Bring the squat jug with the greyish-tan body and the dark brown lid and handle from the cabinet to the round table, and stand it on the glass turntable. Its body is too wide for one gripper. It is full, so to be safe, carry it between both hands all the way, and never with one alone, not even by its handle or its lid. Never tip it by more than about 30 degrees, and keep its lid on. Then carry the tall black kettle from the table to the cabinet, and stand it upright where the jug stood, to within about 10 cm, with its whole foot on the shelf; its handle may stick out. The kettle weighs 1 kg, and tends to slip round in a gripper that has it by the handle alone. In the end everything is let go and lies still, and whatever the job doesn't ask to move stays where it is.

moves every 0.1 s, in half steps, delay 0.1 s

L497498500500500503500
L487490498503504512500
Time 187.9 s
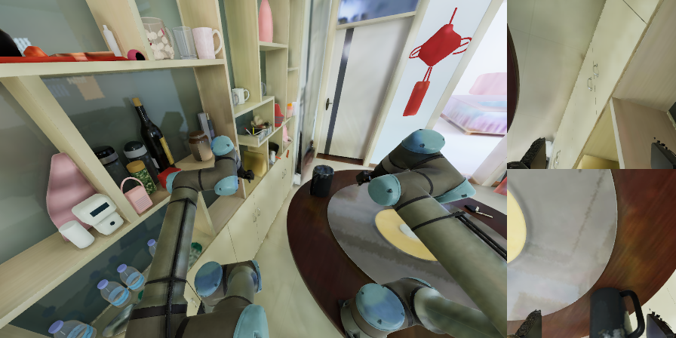C533 R619624389508587548401500516088 L472625413507587549402498518088

L474478498507508525500
L461462496510512537500
L449446495510514547500
L442432492511514556500
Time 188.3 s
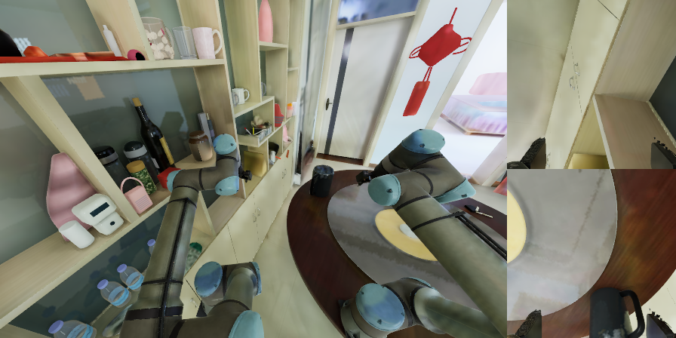C533 R619624389508587548401500516088 L467621413496585553404481522088

L436416490512514558500
L435404487512512561500
L435394484512512561500
L441388479513508560500
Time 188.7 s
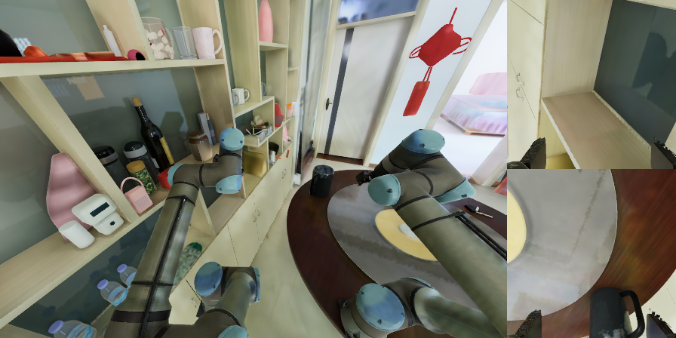C533 R619624389508587548401500516088 L455606411470575560420446527088

L447390478510506554500
L455396474509502549500
L462410477506502539500
L473430480506500529500
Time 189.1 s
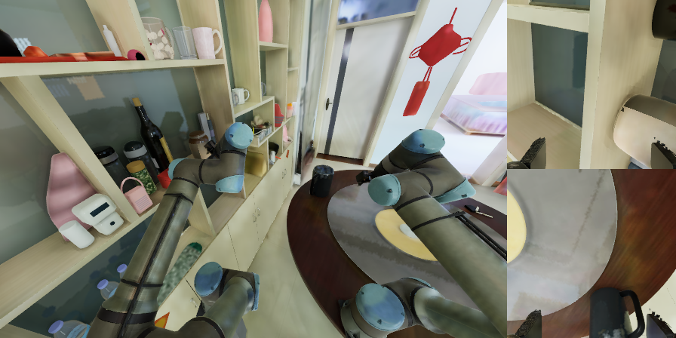C533 R619624389508587548401500516088 L446587406450557565444421526088

L483454485504500518500
L493478492501500508500
L498494499
hold
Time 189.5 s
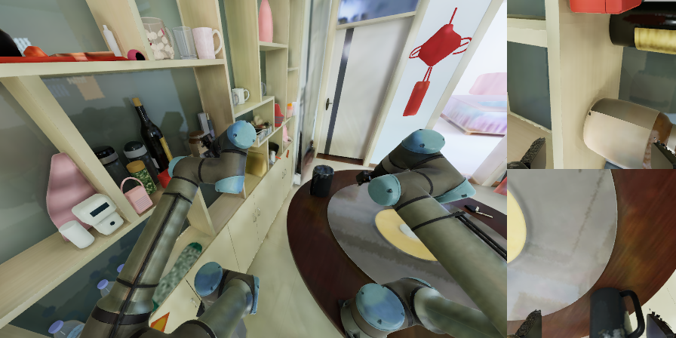C533 R619624389508587548401500516088 L443579404444550566453415524088

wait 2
R491494508500500503500
R466478532503500510500
R426454570507502520500
R383432605509502532500
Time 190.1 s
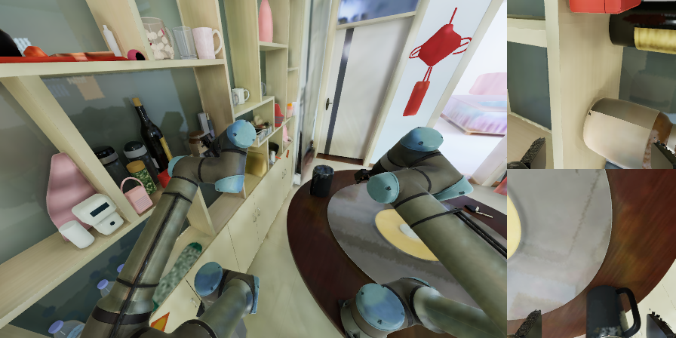C533 R615621392505587549401497516088 L443579404444550566453415524088

R343416632510502544500
R302404647506500552500
R264398654504498558500
R229398648498496563500
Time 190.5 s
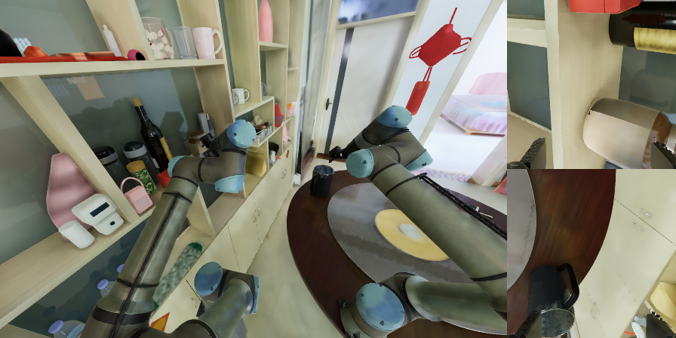C533 R586606415482583553406469516088 L443579404444550566453415524088

R319436593496498542500
R303440581492496541500
R267438576488494546500
R291446567489492542500
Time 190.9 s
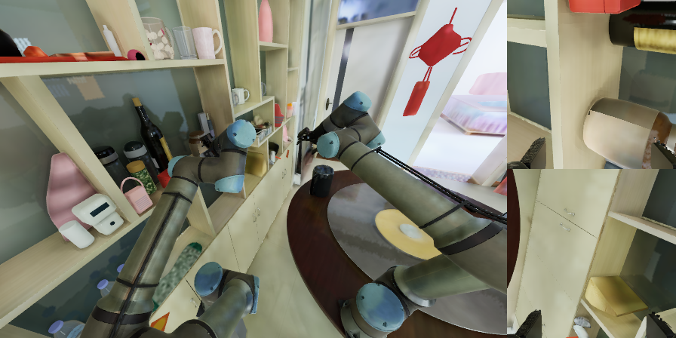C533 R547592435457575550420443516088 L443579404444550566453415524088

R294456547483492540500
R269458533479488542500
R294462527483490537500
R312476508482488531500
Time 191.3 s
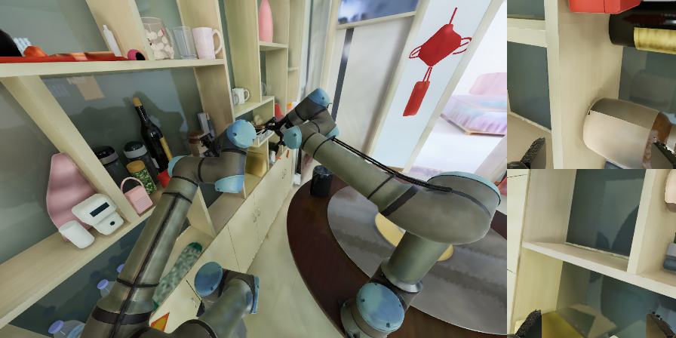C533 R505583444434564539437424519088 L443579404444550566453415524088

R306478496477488531500
R254476487470482537500
R299488476473484530500
R352494475479488522500
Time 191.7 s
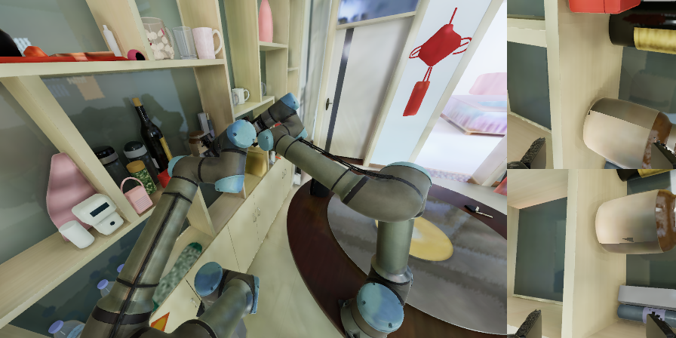C533 R468579443420554524452416526088 L443579404444550566453415524088

R410498481488492513500
R460500490494496505500
R490502497
hold
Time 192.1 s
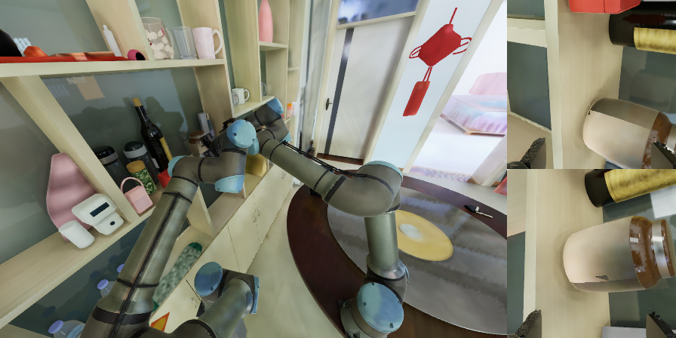C533 R453579440415549516457415531088 L443579404444550566453415524088

hold
hold
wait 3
R497500500500500500460 L496500502500500500460
R493500502500500500460 L495502504500500500460
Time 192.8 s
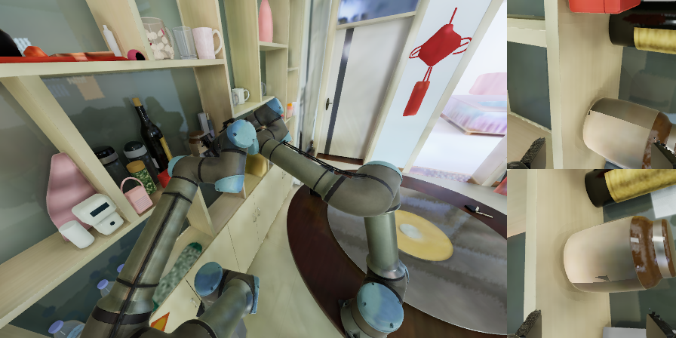C533 R453579440415549516457415531087 L443579404444550566453415524088

R491500506500500500460 L487502508500500500460
R490502507500500500460 L484504508500500500460
R487504510500500500467 L477504511500500500465
R484504511500500500477 L478506513500500500475
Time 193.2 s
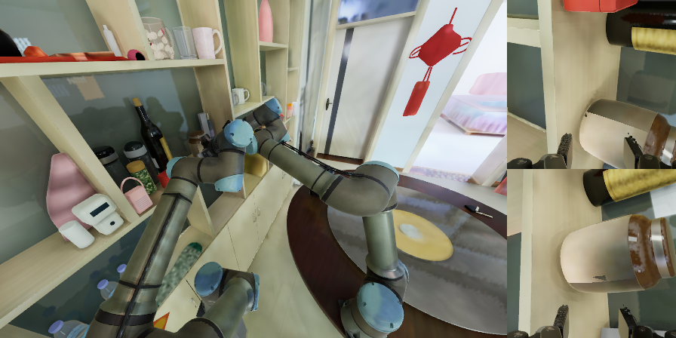C533 R451579441414549516457415531038 L441579406444550566453415524041

R483504513501500498492 L475506514500500500486
R483504513 L475506514
R485504514 L473506513
R485504514 L472506514
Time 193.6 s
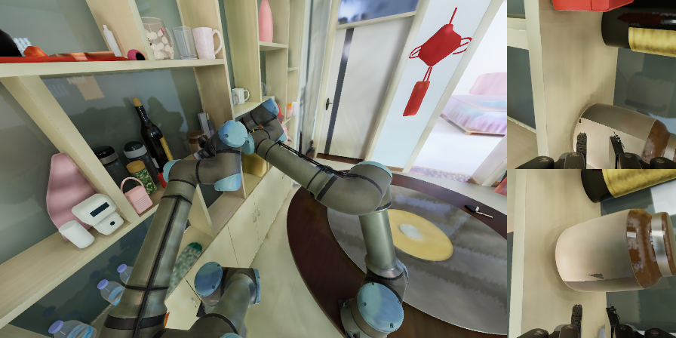C533 R448580443415550516456415530022 L436580408444550566453415524022

R485504514 L473506513
R483504513 L473506513
R483504513 L473506513
R483504513 L473504513
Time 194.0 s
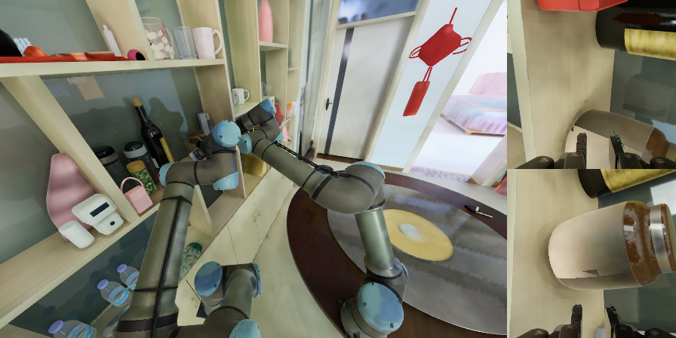C533 R445581446415550516456415530022 L431580411444550566453415524022

R483504513 L475504514
R483504513 L475506514
R483504513 L475506514
R482504511 L475506514
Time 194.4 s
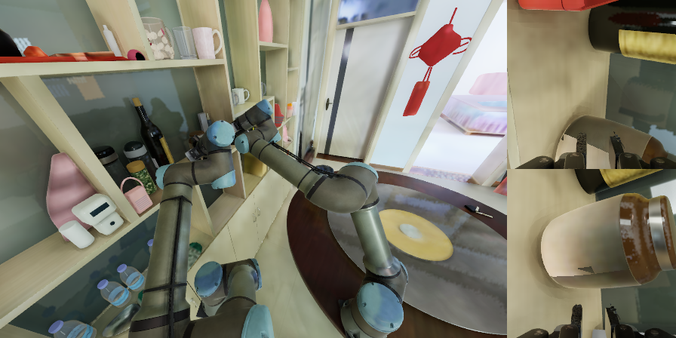C533 R442581448415550516456415530022 L427581413444550566453415524022

R482504511 L475504514
R480504510 L474506515
R481504509 L474508515
R481504509 L475508517
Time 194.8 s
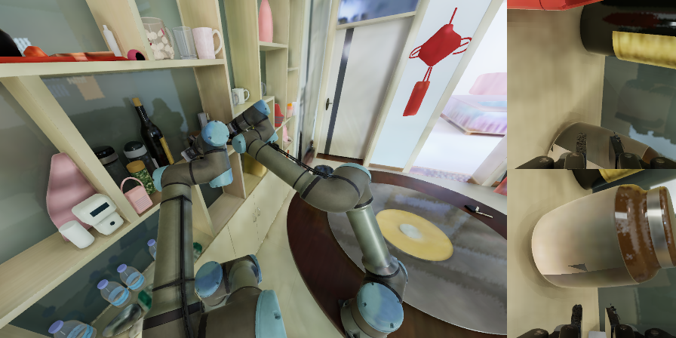C533 R439582450415550516456415530022 L422581416444550566453415524022

R488502506 L484506511
R489502504 L486504512
R488502503 L487506510
R486504505 L483506513
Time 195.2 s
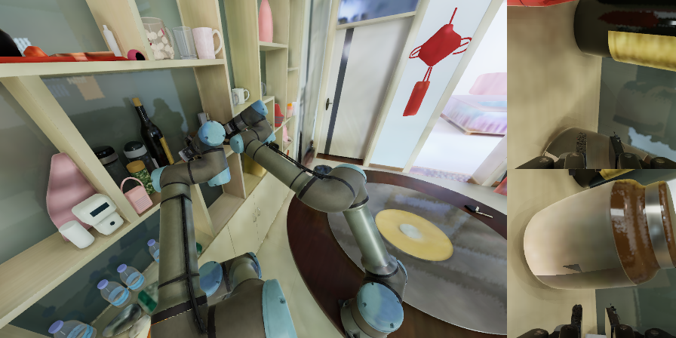C533 R436582451415550516456415530022 L419582418444550566453415524022

R488502503 L484504511
R489502502 L486504512
R489502502 L487504510
R489504502 L490504510
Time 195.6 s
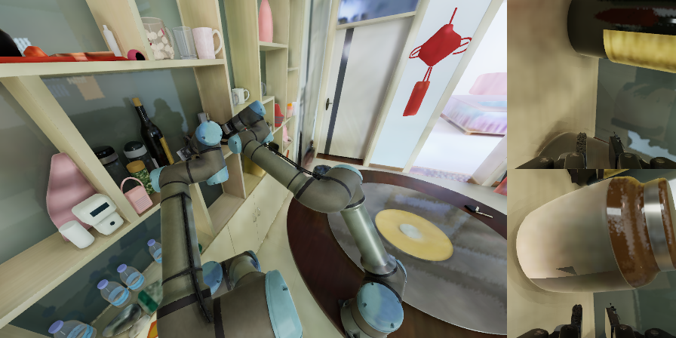C533 R434582451415550516456415530022 L416582420444550566453415524022

R493502502 L494502505
R494502501 L494502505
R494502501 L494502505
R492502501 L492502507
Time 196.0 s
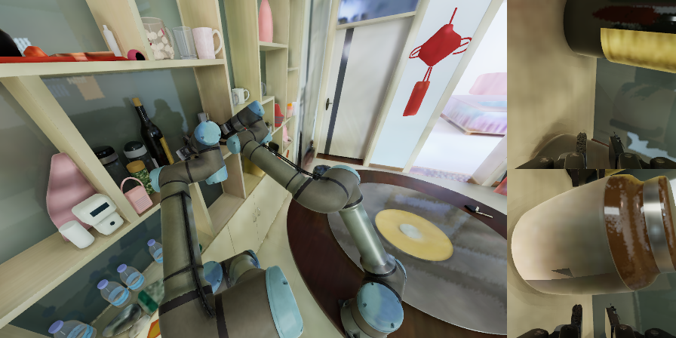C533 R432582451415550516456415530022 L415582421444550566453415524022

R492502501 L495502506
R494500501 L495502504
R497502498 L499500504
R497502498 L501500506
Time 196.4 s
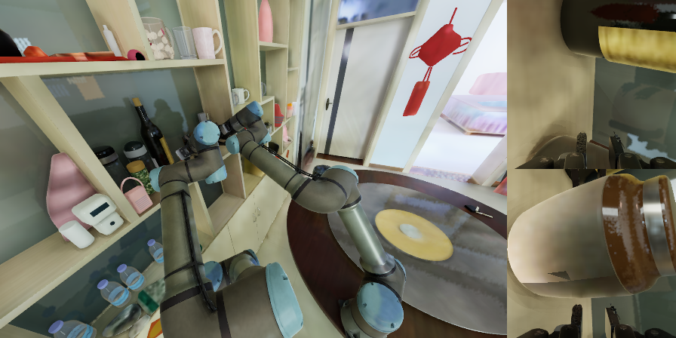C533 R431583451415550516456415530022 L414582422444550566453415524022

R497502498 L502502507
R498496496 L502500504
R498496496 L502500504
R499498494 L502500504
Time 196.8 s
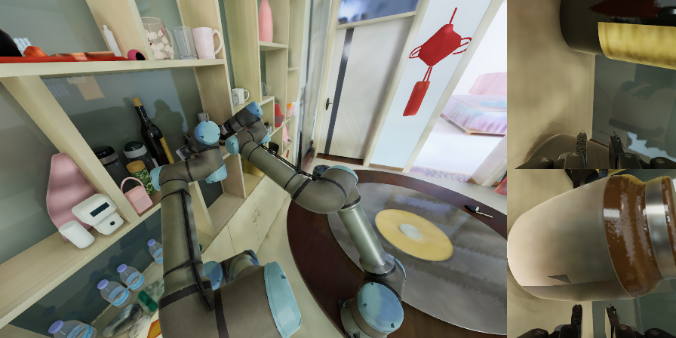C533 R430583451415550516456415530022 L414583423444550566453415524022

R501498496
R501496496 L502500501
R498496496 L503500502
R499494494 L502500504
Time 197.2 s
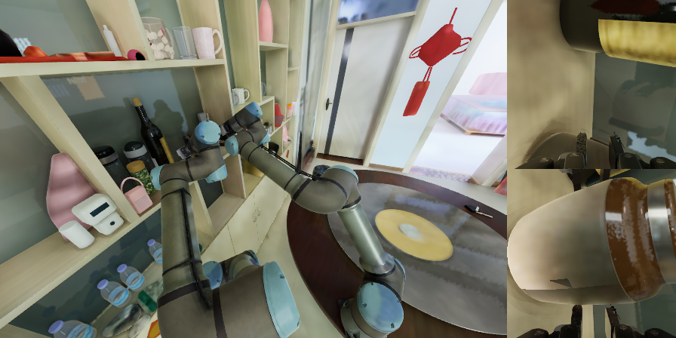C533 R430583450415550516456415531022 L415583424444550566453415524022

R499496494
R501496496 L500500503
R498496493
R496494492 L503502502
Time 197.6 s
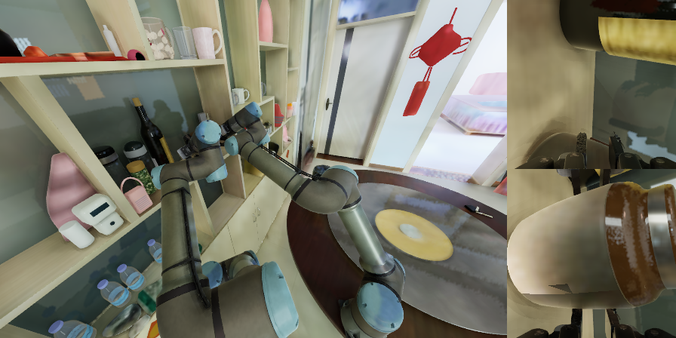C533 R430583450415550516456415531022 L415583424444550566453415524022

R497494490499498502500 L503502502
R497494490 L503502502
R497494490 L502502504
R496496492 L502502504
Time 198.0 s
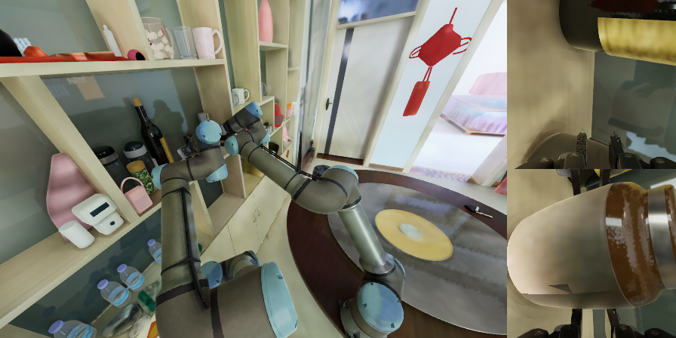C533 R430583450415550516456416531022 L415582424444550566453415524022

R496496492 L502502504
R496496492 L503502502
R496496492 L503502502
R496496492 L503502502
R496496492 L503502502
R496496492 L503502502
R496496492 L503502502
R496496492 L503502502
R496496492 L503502502
R496496492 L503502502
R494496491 L505502504
R494494491 L505502504
R494494488 L505502504
R494494488 L504502505501504498500
R494492488 L504498505
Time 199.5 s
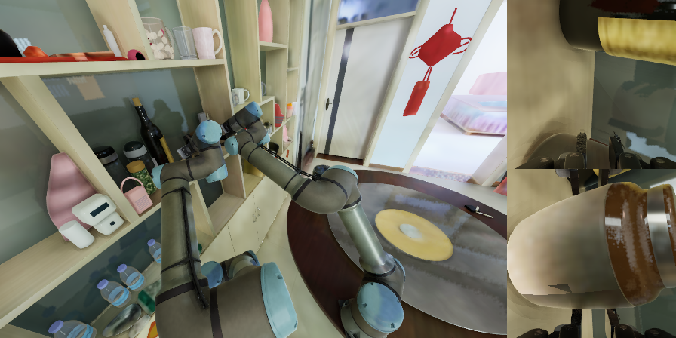C533 R430583450415550516456415531023 L415582424444550566453415524022

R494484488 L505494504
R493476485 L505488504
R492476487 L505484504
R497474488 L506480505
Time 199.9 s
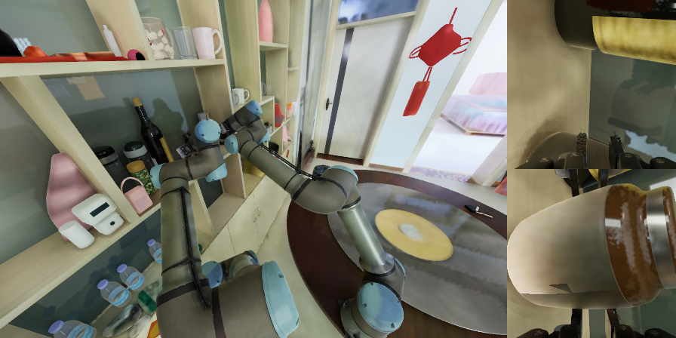C533 R430581450415550517457415531023 L415581424444550567453415524022

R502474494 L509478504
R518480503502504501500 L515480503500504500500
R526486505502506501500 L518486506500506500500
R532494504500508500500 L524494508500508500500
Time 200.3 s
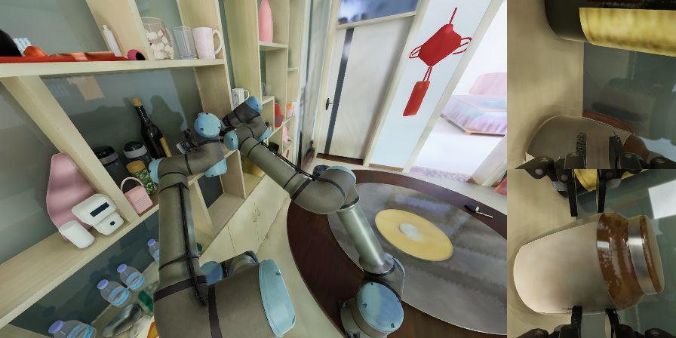C533 R430577448415549516457415531023 L417577425446550568453415525022

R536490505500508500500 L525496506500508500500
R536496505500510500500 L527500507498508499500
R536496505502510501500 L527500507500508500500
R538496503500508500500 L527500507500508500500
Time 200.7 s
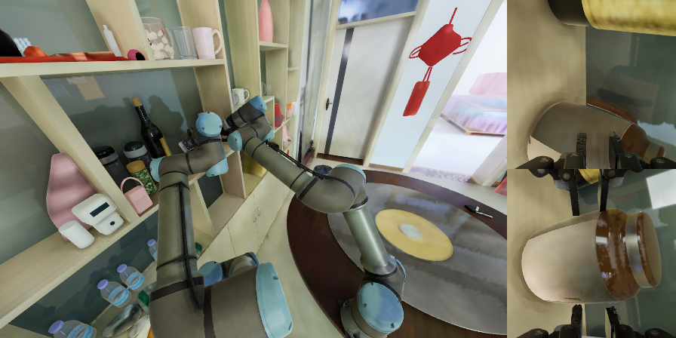C533 R436576449416549521459415533023 L421576427449550570454415527022

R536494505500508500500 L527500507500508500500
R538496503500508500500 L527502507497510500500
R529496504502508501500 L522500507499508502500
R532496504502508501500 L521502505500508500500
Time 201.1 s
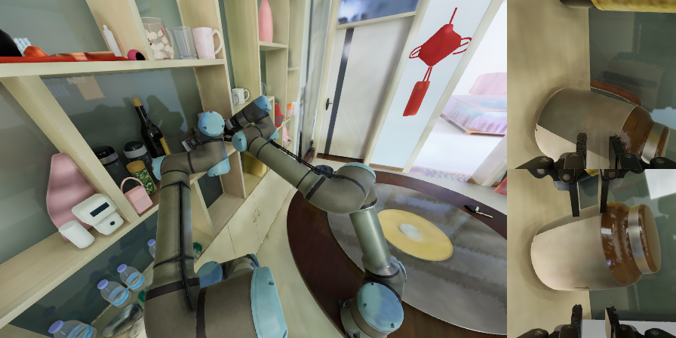C533 R442576450417549525460415535023 L426576428453550573456415530022

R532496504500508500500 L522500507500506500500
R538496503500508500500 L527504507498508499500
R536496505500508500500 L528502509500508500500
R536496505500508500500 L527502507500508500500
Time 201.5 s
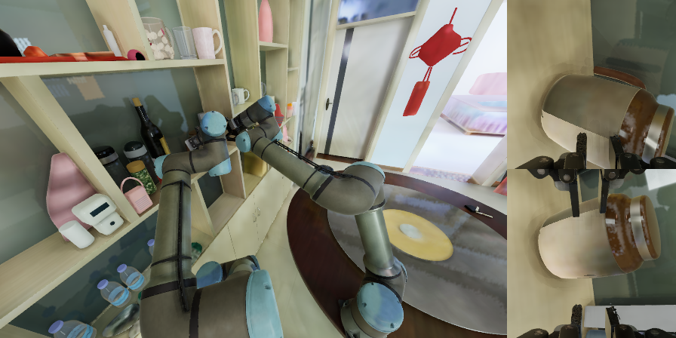C533 R447576450418549529462415537023 L431576429457550575457415532022

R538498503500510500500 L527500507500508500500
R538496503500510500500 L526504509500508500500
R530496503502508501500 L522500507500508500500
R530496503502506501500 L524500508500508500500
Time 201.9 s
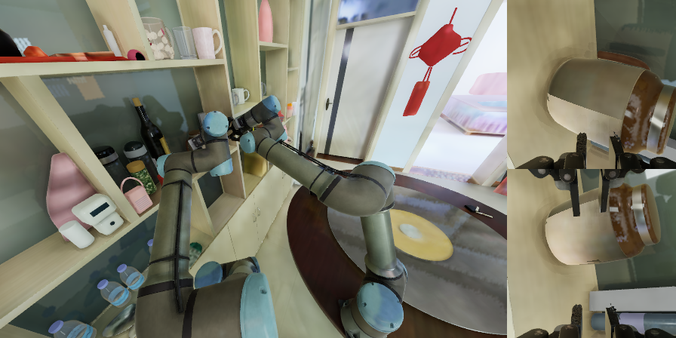C533 R453576451420549533464415539023 L435576431460550577459415533022

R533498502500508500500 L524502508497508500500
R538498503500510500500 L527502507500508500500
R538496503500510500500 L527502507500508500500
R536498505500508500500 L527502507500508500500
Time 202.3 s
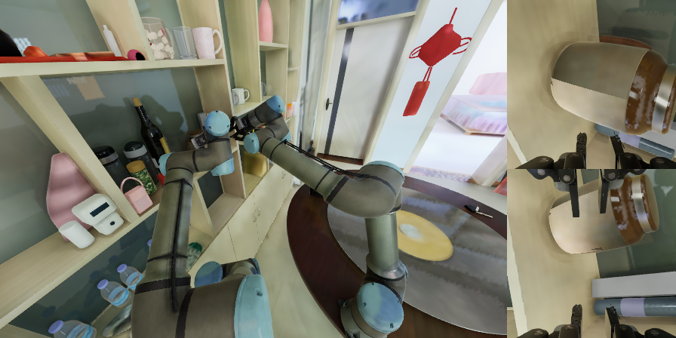C533 R459576451421549537466415541023 L440576432464550579461415536022

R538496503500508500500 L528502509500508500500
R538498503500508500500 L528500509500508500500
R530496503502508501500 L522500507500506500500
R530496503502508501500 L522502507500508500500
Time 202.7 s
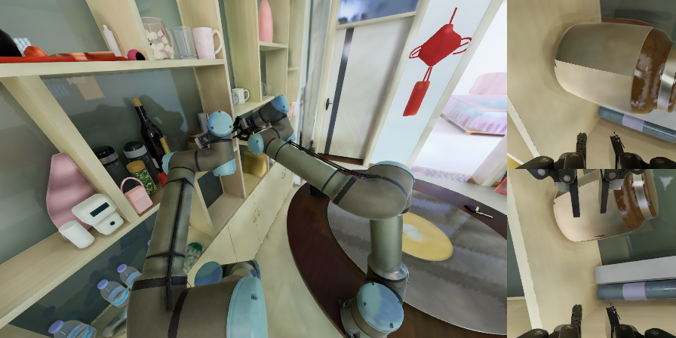C533 R465576451423549541468415542023 L445576433468550581462415537022

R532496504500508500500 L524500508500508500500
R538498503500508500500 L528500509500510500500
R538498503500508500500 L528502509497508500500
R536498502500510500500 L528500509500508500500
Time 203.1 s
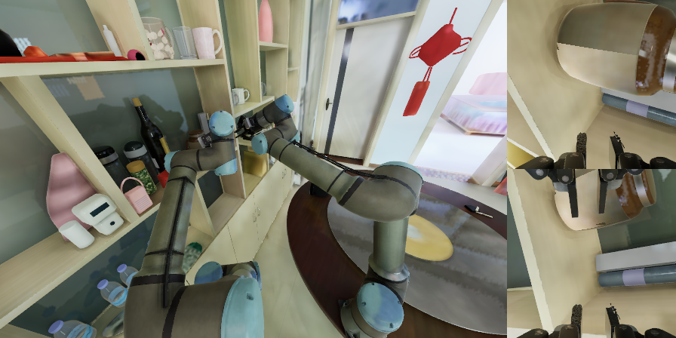C533 R470576452425549544470415544023 L449576435472550582464415539022

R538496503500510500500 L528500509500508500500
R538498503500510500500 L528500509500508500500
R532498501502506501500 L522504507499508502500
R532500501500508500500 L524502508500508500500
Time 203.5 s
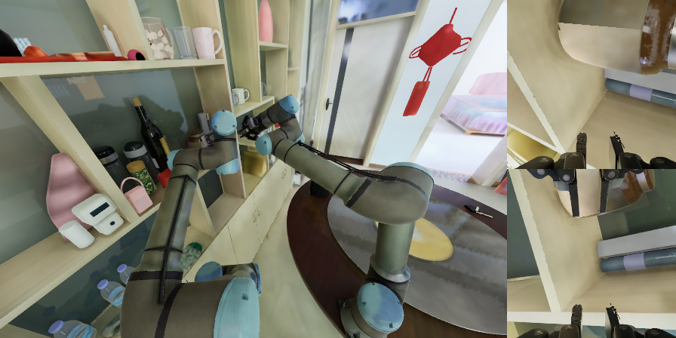C533 R476576452428549548472415545023 L454576436477550583466415541022

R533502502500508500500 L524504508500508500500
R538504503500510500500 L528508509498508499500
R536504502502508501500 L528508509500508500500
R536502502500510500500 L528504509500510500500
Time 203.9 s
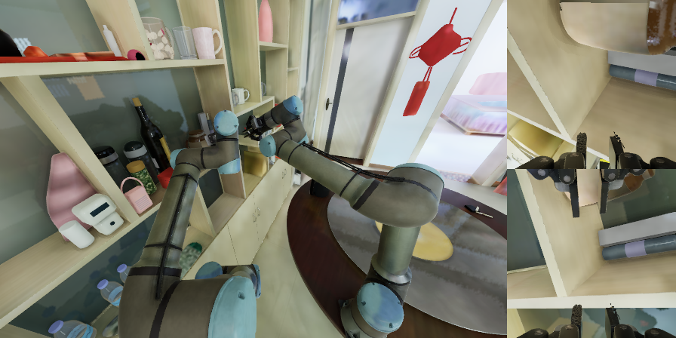C533 R481577453430549552475415547023 L459576438481550584468415543022

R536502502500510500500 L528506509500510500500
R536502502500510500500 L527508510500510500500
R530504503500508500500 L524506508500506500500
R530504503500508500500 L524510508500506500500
